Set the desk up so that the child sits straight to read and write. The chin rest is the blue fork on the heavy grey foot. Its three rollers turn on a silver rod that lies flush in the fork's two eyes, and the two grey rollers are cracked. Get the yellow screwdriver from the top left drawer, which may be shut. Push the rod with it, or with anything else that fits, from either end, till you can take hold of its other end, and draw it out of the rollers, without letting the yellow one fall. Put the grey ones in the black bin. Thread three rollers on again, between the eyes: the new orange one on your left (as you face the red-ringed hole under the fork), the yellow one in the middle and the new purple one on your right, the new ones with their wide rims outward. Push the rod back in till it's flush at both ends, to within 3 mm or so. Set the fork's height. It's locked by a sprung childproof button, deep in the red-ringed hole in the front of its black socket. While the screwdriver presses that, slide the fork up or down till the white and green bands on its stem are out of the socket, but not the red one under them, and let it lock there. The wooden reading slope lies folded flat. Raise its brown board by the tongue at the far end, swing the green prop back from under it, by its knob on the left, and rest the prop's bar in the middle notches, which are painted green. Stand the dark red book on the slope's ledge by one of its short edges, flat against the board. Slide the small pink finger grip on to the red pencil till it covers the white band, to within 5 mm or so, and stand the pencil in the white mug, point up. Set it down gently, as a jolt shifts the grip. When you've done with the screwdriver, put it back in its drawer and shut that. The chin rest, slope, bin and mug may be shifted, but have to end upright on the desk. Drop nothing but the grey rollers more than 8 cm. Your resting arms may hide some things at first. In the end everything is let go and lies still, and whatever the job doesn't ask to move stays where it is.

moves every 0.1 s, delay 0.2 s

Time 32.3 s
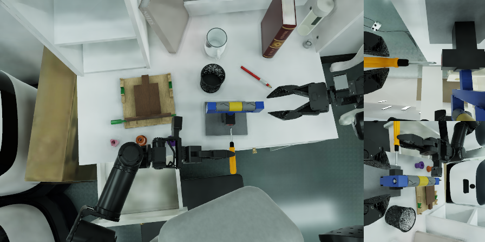C579 R568707303413550499498500600047e634664219 L546732265597526503526403500020e442695204

R495503499 L500500502
R494504500 L500500502e495497507
R493504499 L501500502e495497508
R494504499 L500501501
R495504499
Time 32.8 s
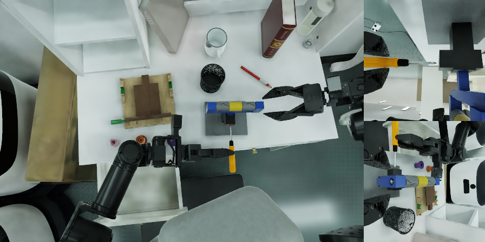C579 R565709302413550499498500600047e633666219 L545733267597526502526403500020e440694207

R495503500 L500500502
R495502500
R495502500 L500500501
R496503499 L501499501
R496503499 L501499501e496498506
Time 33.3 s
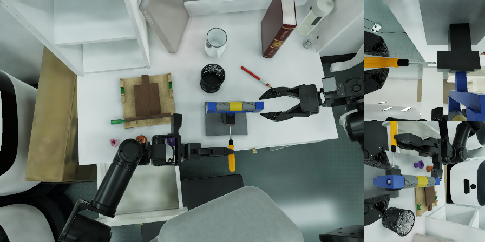C579 R563710302413550499498500600047e633666219 L545733267596526502526403500020e439693208

R496502499 Le496497507
R497502500 L499501499
R498501500 L500500501
L500500503
L501500504
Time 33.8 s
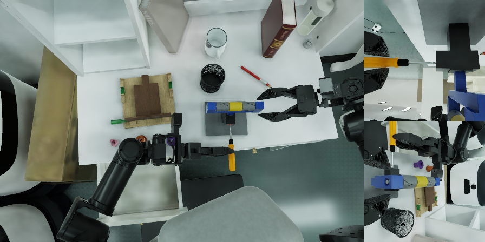C579 R562711302413550498498500600047e632667219 L545733268596526502526404500019e438693209

L501500503
L502499503
L501499502
hold
hold
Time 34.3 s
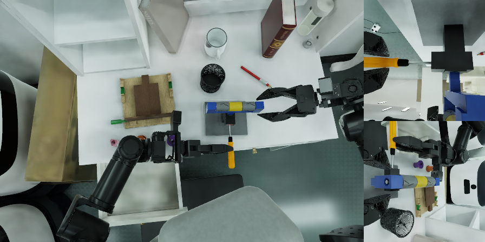C579 R562711302413550498498500600047e632667219 L545733270596526502526404500019e438692211

hold
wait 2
R500500500500500500460
R500500500500500500460
R500500500500500500463
R500500500500500500477
